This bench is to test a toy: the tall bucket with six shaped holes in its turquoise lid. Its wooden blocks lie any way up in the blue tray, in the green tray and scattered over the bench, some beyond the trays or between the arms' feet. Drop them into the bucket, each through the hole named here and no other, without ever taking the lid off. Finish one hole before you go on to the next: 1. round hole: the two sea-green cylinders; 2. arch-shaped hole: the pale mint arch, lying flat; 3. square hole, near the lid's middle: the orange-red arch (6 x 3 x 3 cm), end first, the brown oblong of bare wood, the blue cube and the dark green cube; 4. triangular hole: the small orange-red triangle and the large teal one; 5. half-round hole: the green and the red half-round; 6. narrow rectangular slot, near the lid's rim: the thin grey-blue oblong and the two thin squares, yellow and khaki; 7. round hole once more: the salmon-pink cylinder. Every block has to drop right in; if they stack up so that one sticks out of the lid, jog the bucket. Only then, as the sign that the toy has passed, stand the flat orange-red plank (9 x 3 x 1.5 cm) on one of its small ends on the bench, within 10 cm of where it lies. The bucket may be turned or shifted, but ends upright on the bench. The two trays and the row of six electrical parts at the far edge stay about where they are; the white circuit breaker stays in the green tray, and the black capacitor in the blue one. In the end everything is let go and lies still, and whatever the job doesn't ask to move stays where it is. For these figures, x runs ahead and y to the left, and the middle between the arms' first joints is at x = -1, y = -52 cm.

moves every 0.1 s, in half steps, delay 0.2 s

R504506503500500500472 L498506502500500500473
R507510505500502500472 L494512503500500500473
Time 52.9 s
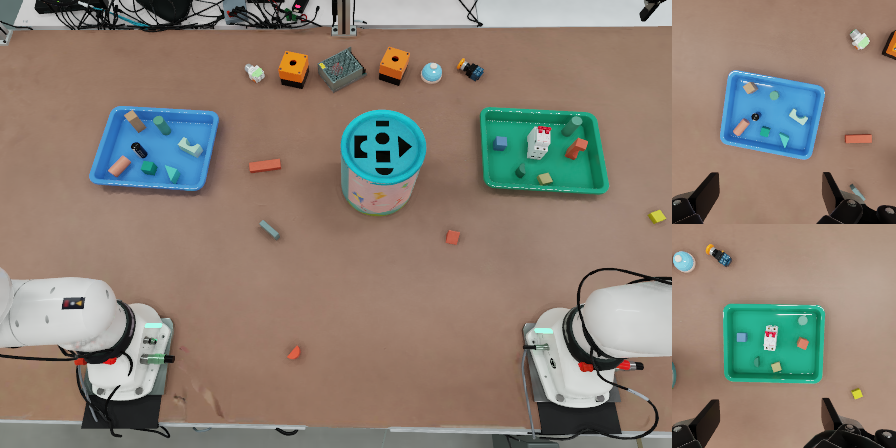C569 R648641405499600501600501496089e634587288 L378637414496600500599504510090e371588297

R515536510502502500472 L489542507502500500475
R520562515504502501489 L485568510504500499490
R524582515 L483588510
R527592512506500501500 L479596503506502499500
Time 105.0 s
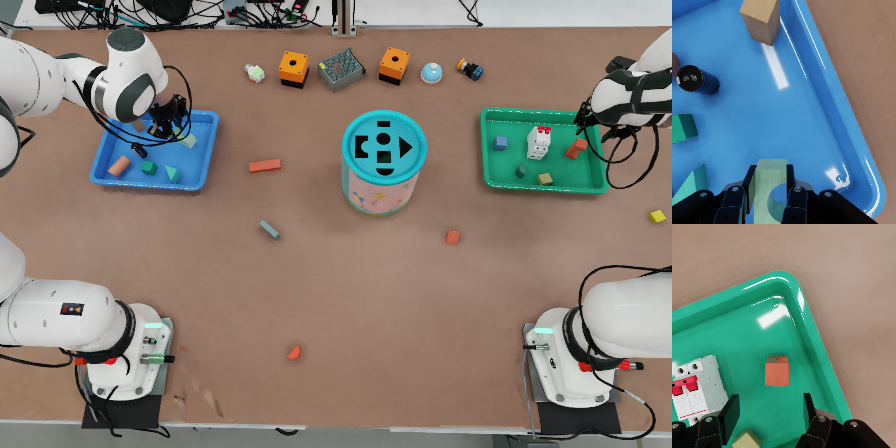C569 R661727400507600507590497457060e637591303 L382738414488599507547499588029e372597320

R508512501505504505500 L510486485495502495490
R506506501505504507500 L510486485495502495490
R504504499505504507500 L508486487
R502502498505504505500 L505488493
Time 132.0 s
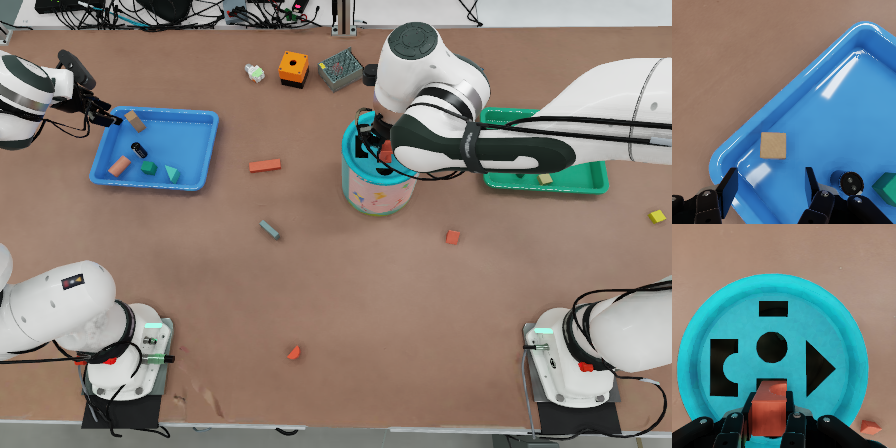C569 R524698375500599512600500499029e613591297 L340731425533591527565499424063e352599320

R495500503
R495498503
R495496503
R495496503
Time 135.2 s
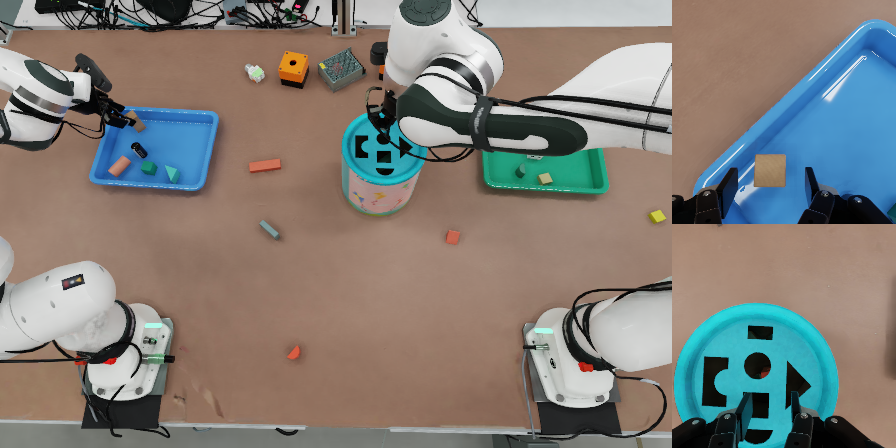C569 R531690382502599511600497505039e615591296 L346739429533590527564499423063e351603326

R601506502493468505510 L509522511
R598508503495464507500 L507522511
R596510505497462510500 L507520509
R592514505497462510500 L505516507
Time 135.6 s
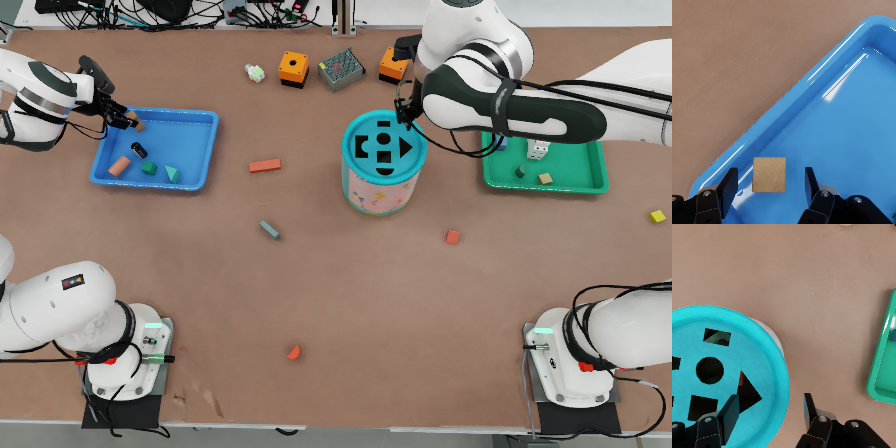C569 R546692387502600507598496521061e618590294 L346741430533590527563499423063e350604327

R592514505499460510500 L505512507
R590516506499460510500 L505510507
R590516506498458512500 L505508507
R588516506500458512500 L505508507
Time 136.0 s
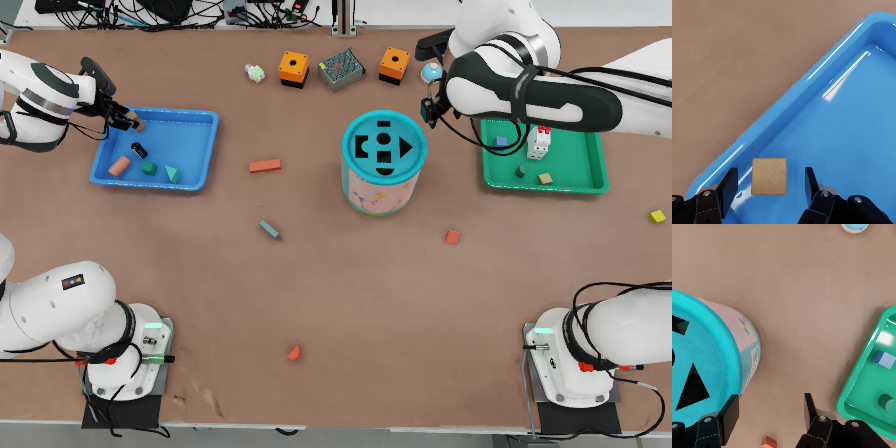C569 R559695391500600504592498540061e621589293 L346742430533590527563499423063e350605328

R588518508500456514500 L505508507
R586520506502456514500 L503506505500500500460
R584520505502456514500 L500504502500500500460
R582522507504458515500 L496502499500500500460
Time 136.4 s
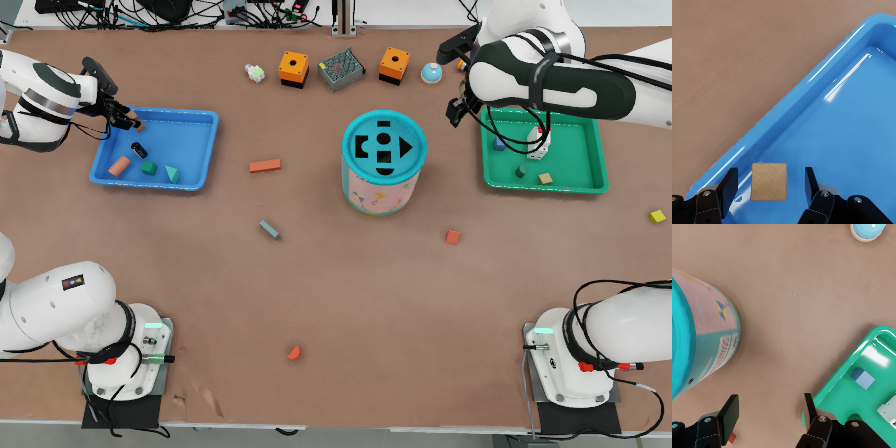C569 R572699396497600502580501560061e623589294 L347743431534590527563499423061e350606329

R580524509504458515500 L494500497500500502460
R577528511504458515500 L496498497500500502471
R575534512506458515500 L498498498500500500471
R573540516506460515500 L500498498500500500471
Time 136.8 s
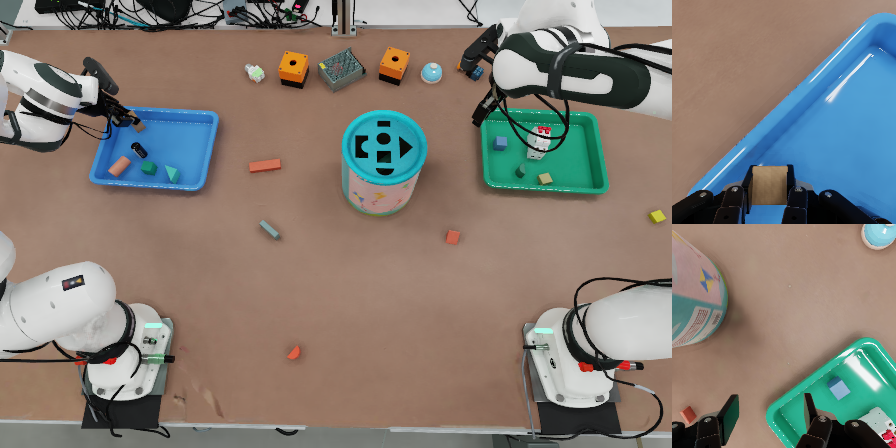C569 R586703399493600500564504576061e625589295 L347744431534590527563500423030e350606329

R570546518506460515500
R568550519506462515500
R566554521508464515500
R564558523508466515500 L500494498
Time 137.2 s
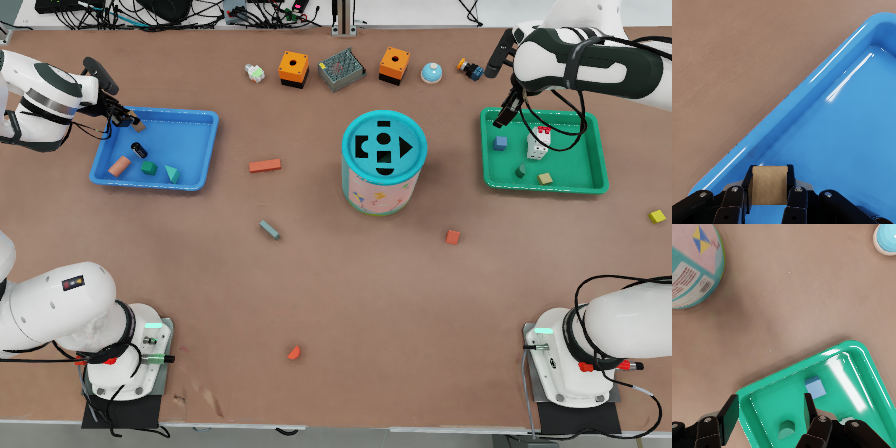C569 R596707402490600500548505587061e627589297 L347744431533590527563500423030e350606329

R562560521508466513500 L500488498
R558564520508468513500 L500478498
R552564519510472514500 L501468496
R533548513509482511500 L501468496
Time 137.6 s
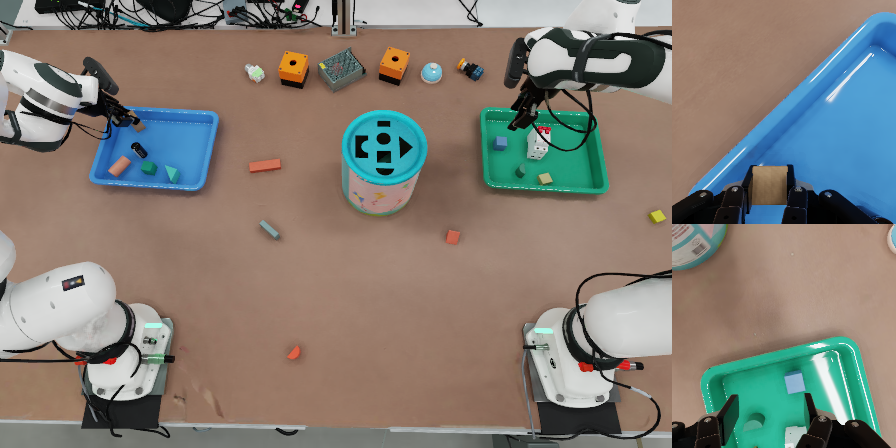C569 R609717406486599499528504596061e629591304 L347744431533590527563500423030e350606329

R525544511509484511500 L503456494
R515540508507486509500 L503452490
R511532508507488509500 L506454489
R509528507507492509500 L506452487
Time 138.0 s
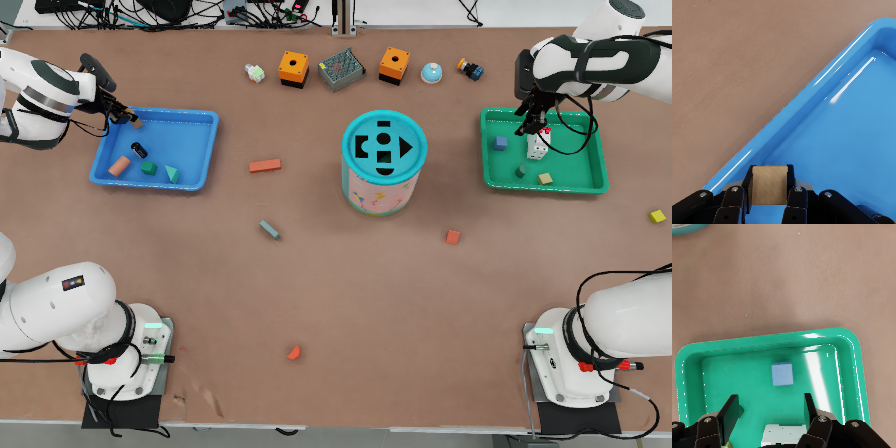C569 R615726409484599500516503599061e630594309 L346741433533590529563501423030e351605328

R505524507507494509500 L506456485494498499490
R505520507507496509500 L506460483494498499490
R503516505505498509500 L507464481492498501490
R501512504505500509500 L505470478492500501490
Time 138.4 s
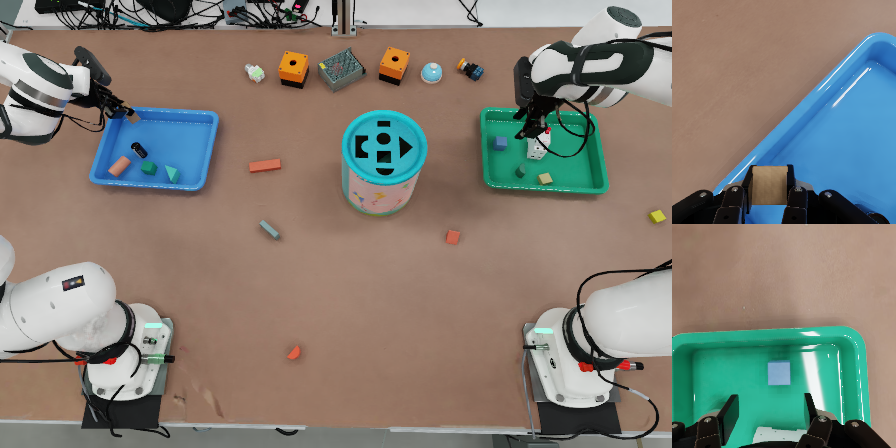C569 R616730409483599500510502599061e630595313 L346735434534589530563502423030e352603326

R501512504505500509500 L503478476492500501490
R499512506505500509500 L503486476492500501490
R499514506505502509500 L503490476492500501490
R499512506505502509500 L503492476492500501490
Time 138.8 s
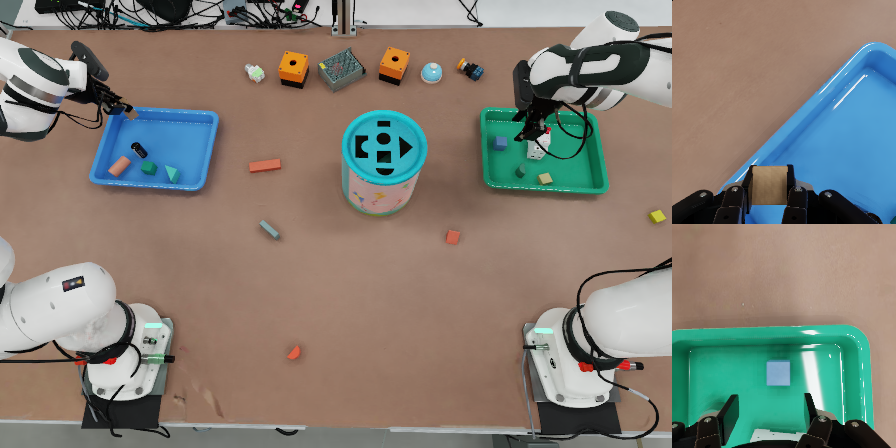C569 R617733409483599499509502600061e631596314 L347732434534589530563502423030e353602324

R499506506505502509500 L503492478494500501490
R499502506505502507500 L501492480
R499498506505502507500 L500492484
R497496506505502507500 L499494490
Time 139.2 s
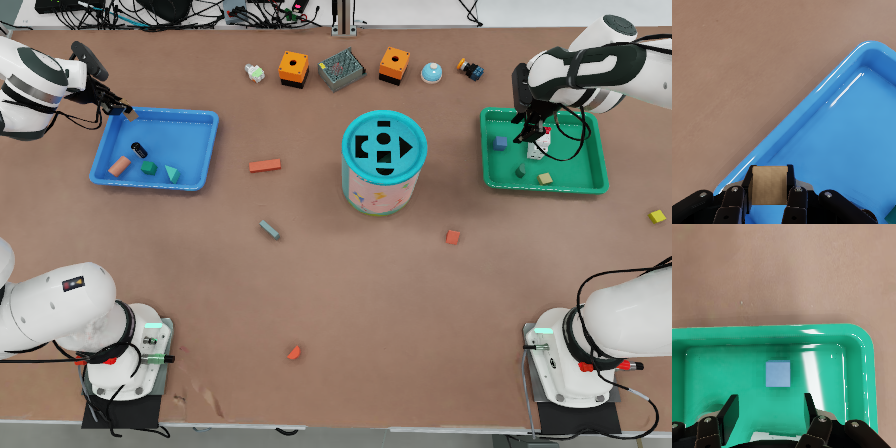C569 R617735409483599499509502600061e631597315 L347732432534590528563500423030e353601324

R497496504505502507500 L499498496
R498498502505502507500
hold
R501500494 L499504504
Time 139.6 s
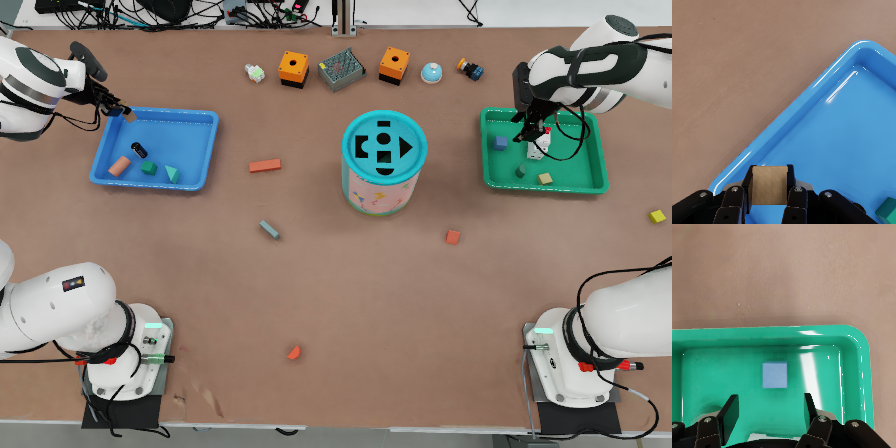C569 R617735410481598501509501600061e631597316 L347731431533590527563500423030e354600322

R499502492 L499502504
R499500492 L499502504
R499500494 L499502504
R499498496 L499502504
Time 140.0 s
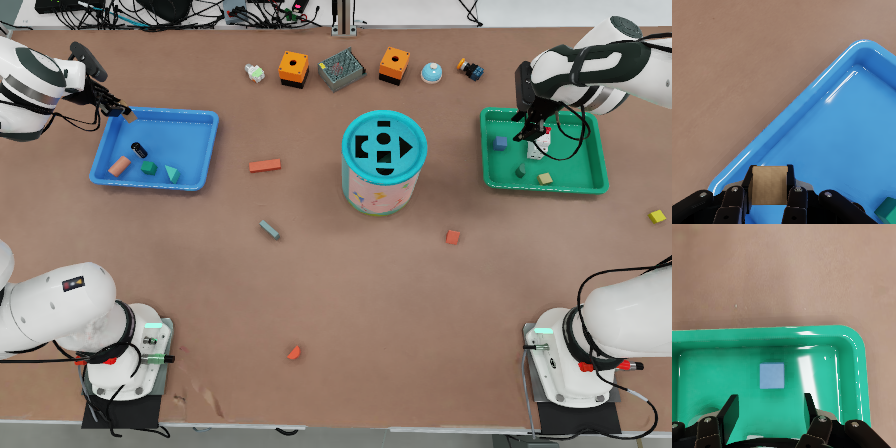C569 R617735410479598502510500600061e631597316 L347731430533590527563500423030e354600322

R501496496 L499502504
R500494498 L499502504
R500494498 L499502504
R496502499 L508494501
R492510499 L516484498500502500490
R488518498 L542468492500506500490
R484528500 L563454482500508500490
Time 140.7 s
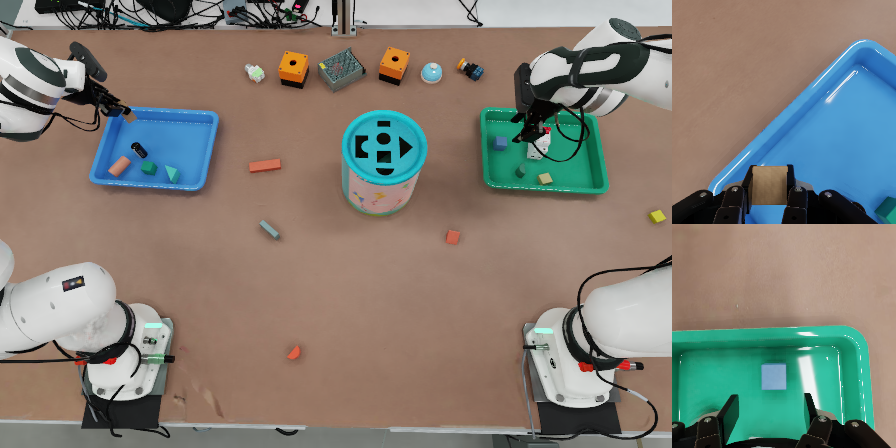C569 R617735410480598502510500600061e631597316 L347731430533590527563500423030e354600322

R486530502498502500500 L570450477500508500490
R487534504 L579448468500510502490
R487536506 L584448459500510502490
R487538508 L585452457498510502490
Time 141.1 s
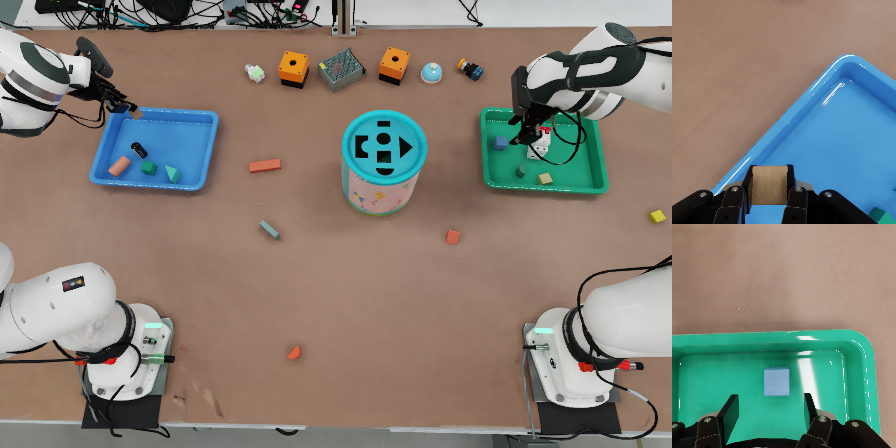C569 R615737409479598502510500600061e631597316 L354726430535590526560499420030e356598320

R487538508 L587452455498510502490
R486536510 L587454455500512502490
R488534511 L587456457500512502490
R488532511 L587456457500512502490
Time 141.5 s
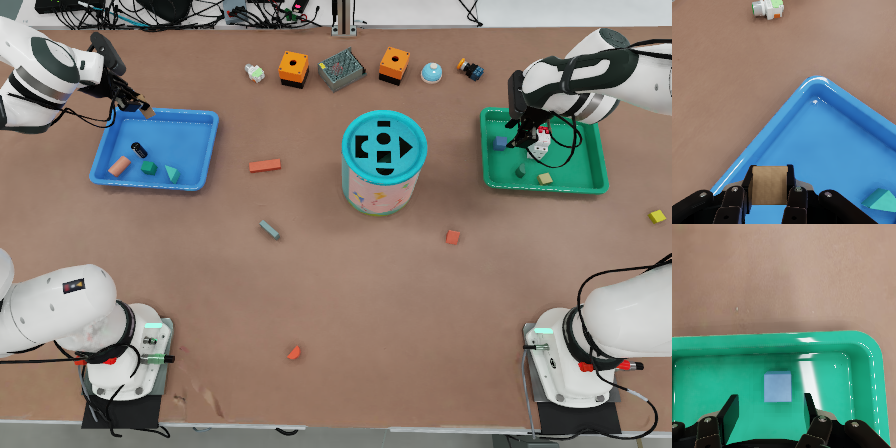C569 R614741409479598502510500599061e631598318 L367720426537590523556499417030e361594314

R490530511 L589456458500510502490
R490530513 L587458457500510502490
R490528513 L587458457500510502490
R490528513 L587460457500512502490
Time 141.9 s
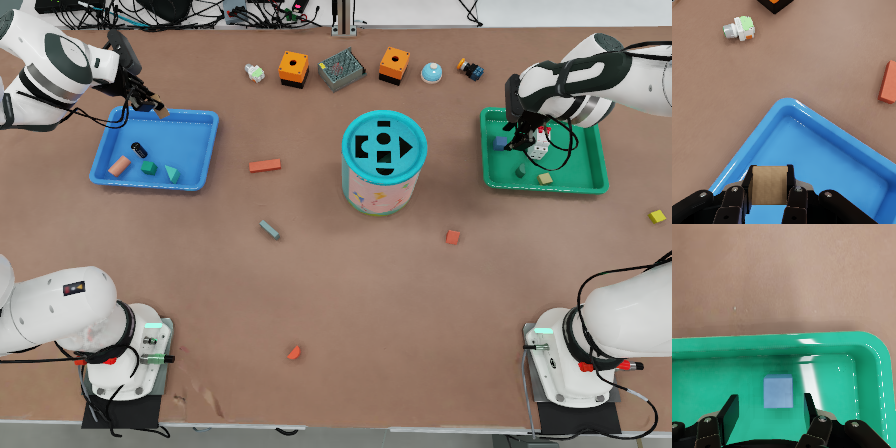C569 R614743409480598502510500599061e631599320 L378716423538590521551499414030e364592309

R490526513 L584460459502510502490
R490524513 L584460459502510502490
R490522513 L586460459502510502490
R490522515 L584460459500512502490
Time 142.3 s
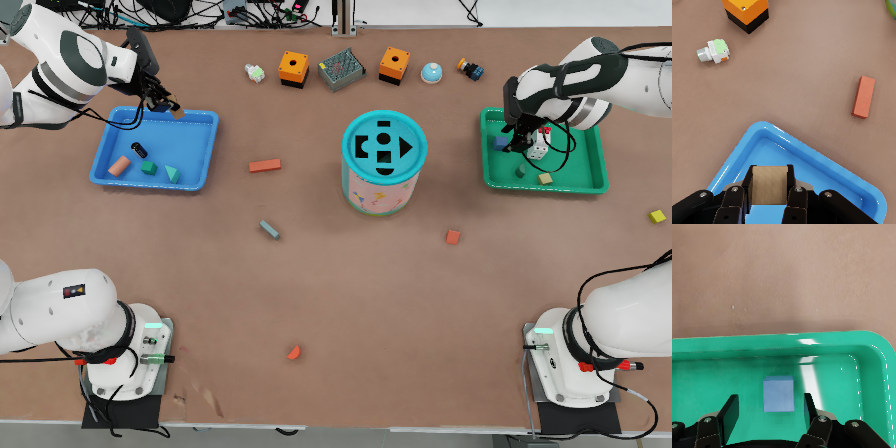C569 R614746408480598502511500599061e631600321 L393710418539590518545499411030e369590304

R490520515 L586460459500512502490
R490520515 L586460459502512502490
R490520515 L584462461502510502490
R492518515 L584464461502510502490
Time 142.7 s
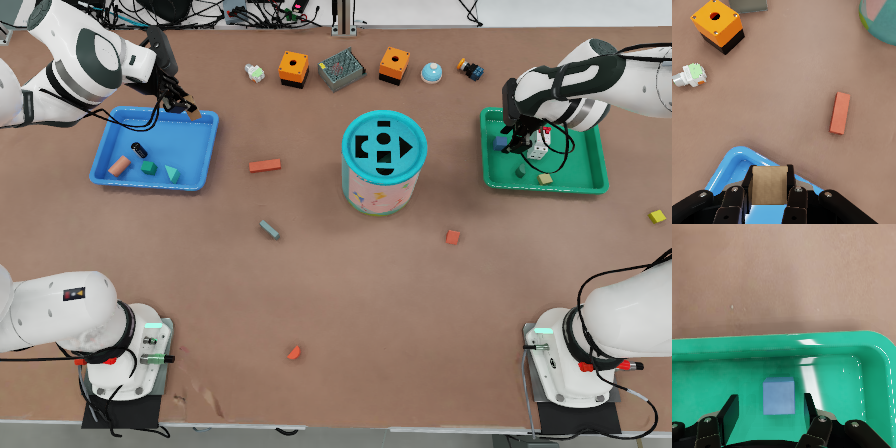C569 R613747408480598502511500599061e631601322 L406706413540590515539499408030e372588299

R492516515 L586464459502510502490
R492516515 L584464461502510502490
R492514515 L584464461502512502490
R492514515 L586462463502512500490
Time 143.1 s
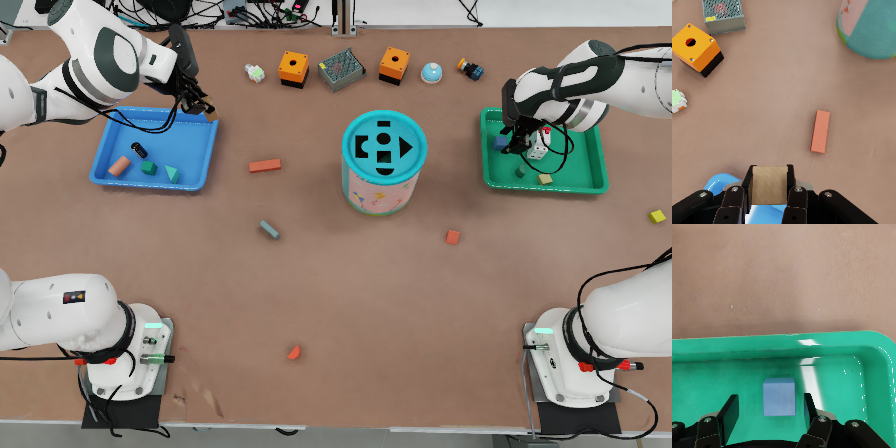C569 R613747408480598502511500599061e631601322 L420702409540591513533499406030e374588295

R492514515 L584462465500510500490
R496512514 L587460467500510500490
R499508508 L591460470500510500490
R503502505 L591460472502510500490
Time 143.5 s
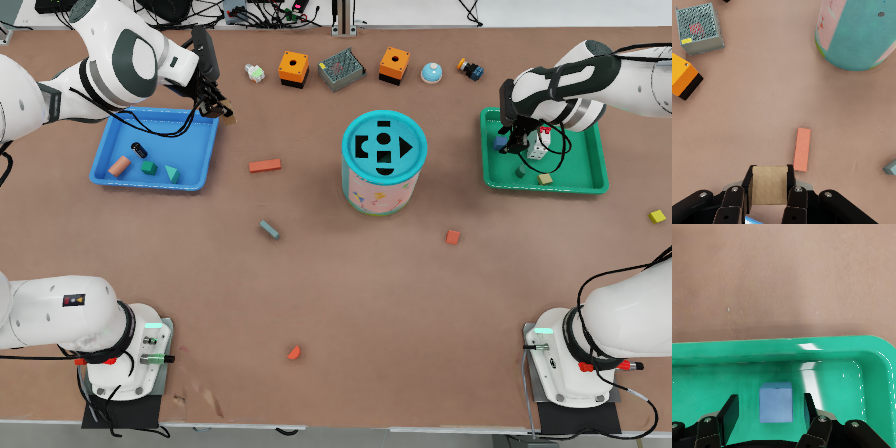C569 R612748409479598502511500599061e630602323 L432698404540591511527499404030e377587292

R504498501 L593460472502510498490
R504494499 L593462470502510498490
R503494496 L591462472500510498490
R501494494 L593464472500510498490
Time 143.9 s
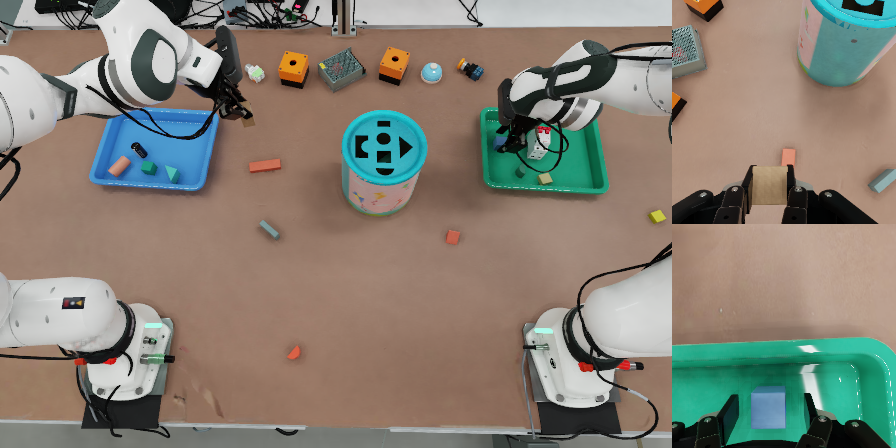C569 R612750411479598502511501599061e630603325 L446695399541591509522499402030e378587291

R501494494 L595464473500510498490
R501494494 L594468475500510498490
R501494494 L598470475500510498490
R501494494 L602474478498510498490
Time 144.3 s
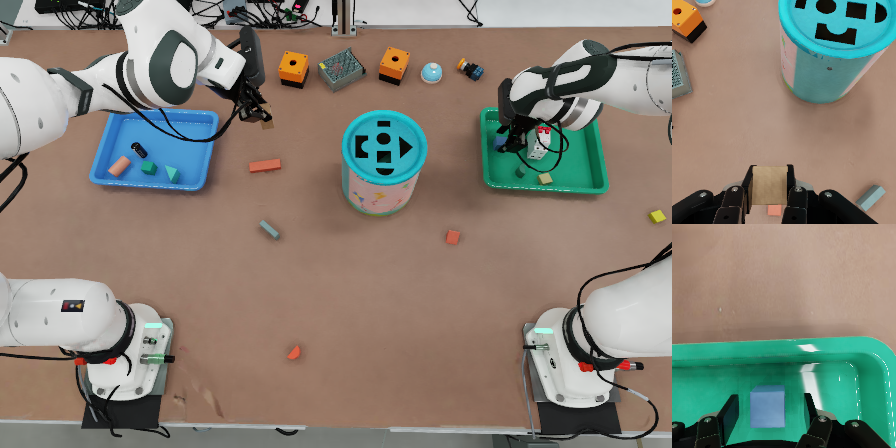C569 R612750411480598502511500599061e630603325 L458690394541591507517500401030e380587290

R501494494 L602476480498510498490
R501494494500500500460 L606478480497510495490
R501494494500500500460 L608480480497510495490
R501496494500500500460 L606482480497510495490
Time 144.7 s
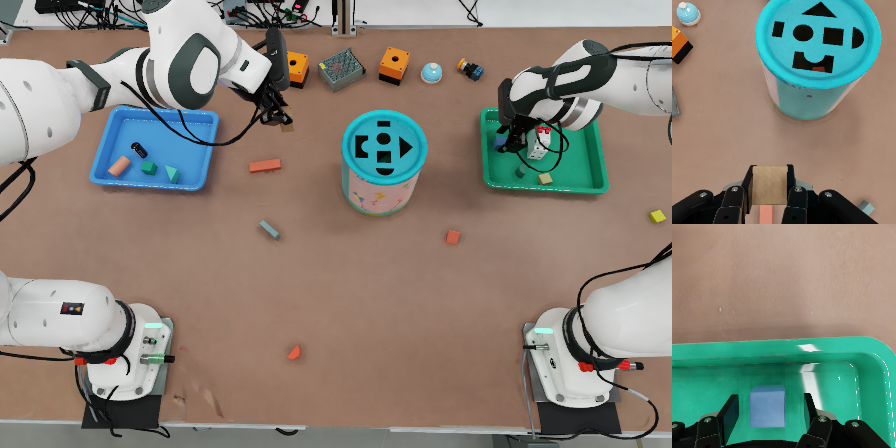C569 R612750411480598502511500599061e630603325 L471687389540591506512501401030e381588291

R501498494500500500460 L608484480497510495490
R501498492500500500470 L610484479497510495490
R501500492500500500470 L610484481497510495490
R501500496500500500470 L612486479497510495490
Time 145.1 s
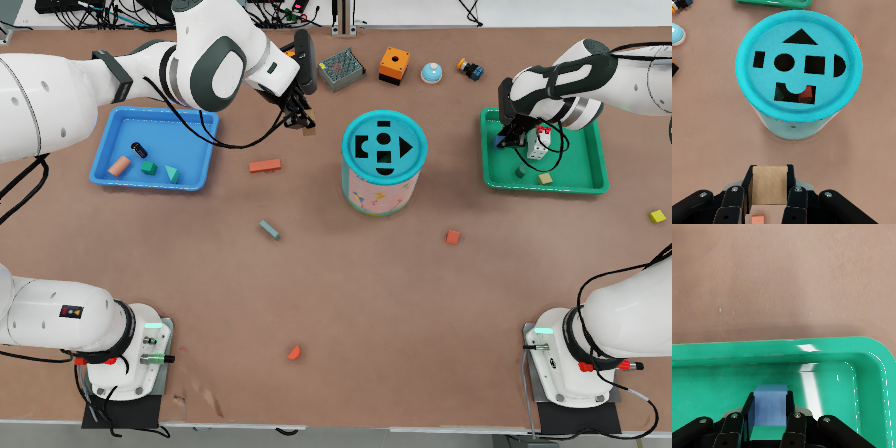C569 R612749411480598502511500599030e630603325 L484685385541591504508501400030e383589295

L614488479497510495490
L612490479497510495490
L612494477497510495490
L614500477497508495490
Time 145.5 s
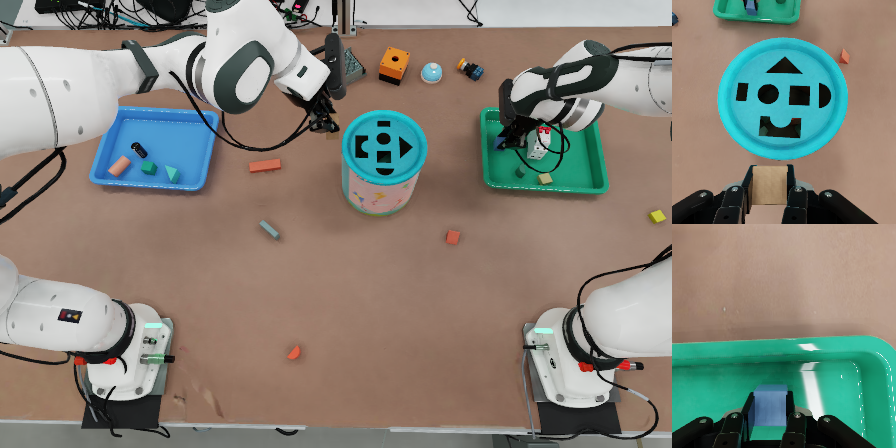C569 R612749410480598502511500599030e630602324 L497683381541591502503501400030e386591301

L600502479495508495490
L597506481495508495490
L593512482497508495490
R500496502 L585518485497506495490
